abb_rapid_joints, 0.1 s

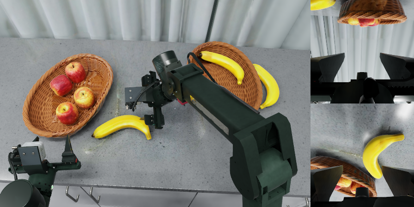R joints 26 117 94 -41 -25 -68, 403 33 101, 16 55 -82, -96 -10 -25, 73. L joints 0 23 1 14 -3 -1, 265 262 149, 99 6 -12, -6 100 -4, 79. Camera 3 -11 737, 55 1 -84, 1 -100 0
T_ROB_R: MoveAbsJ [25.6,117.5,94.2,-41.1,-25.1,-67.8], vmax, fine, tool0;
T_ROB_R: g_MoveTo 72.5;
T_ROB_L: MoveAbsJ [0.0,22.7,1.5,13.8,-3.2,-1.1], vmax, fine, tool0;
T_ROB_L: g_MoveTo 79.4;

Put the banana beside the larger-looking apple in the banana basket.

T_ROB_R: MoveAbsJ [29.5,130.2,113.4,-57.0,-27.3,-75.7], vmax, fine, tool0;
T_ROB_R: g_MoveTo 71.7;
T_ROB_L: MoveAbsJ [-0.3,22.1,1.6,13.9,-3.3,-0.8], vmax, fine, tool0;
T_ROB_L: g_MoveTo 81.4;
